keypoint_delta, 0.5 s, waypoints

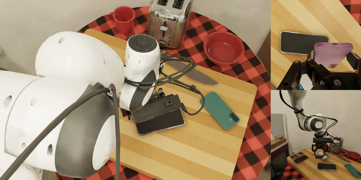R 20 973 449, 1 100 -9, -93 -2 -35, 71. Camera 1146, 0 88 48, 100 0 0

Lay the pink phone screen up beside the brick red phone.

R444501559449443332517447406
